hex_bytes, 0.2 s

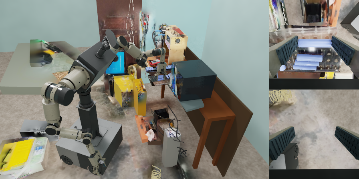R -244 1364 874, 27 95 -13, -38 -2 -92, 76. L 261 1055 1693, -1 100 1, -97 0 -24, 65. Base. Head 52 58. Camera 1127, 0 57 82, 100 0 0

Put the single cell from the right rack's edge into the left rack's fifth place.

8008008008008008000007917FC70C7FC81374D46B800800800800800
